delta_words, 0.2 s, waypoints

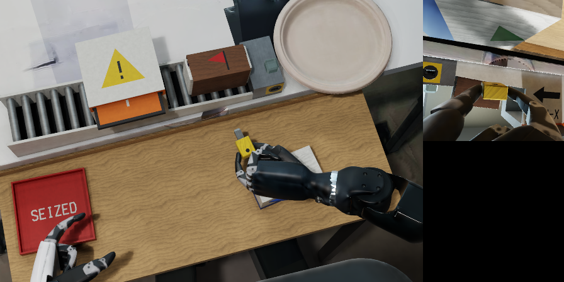R 61 1085 346, -47 40 78, -82 11 -55, 25, tips -13 85 178, -16 131 188, -23 86 125, -40 84 125, -57 84 117. L -183 1052 191, 79 3 61, -59 29 75, 81, tips 21 76 170, 20 173 173, 26 105 118, 46 107 114, 62 108 107. Camera 1121, 0 95 32, 100 0 0

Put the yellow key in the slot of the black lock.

R right 30 down 1 away 22 cw 5 close 25 L right 0 open 5t500501500i500500500
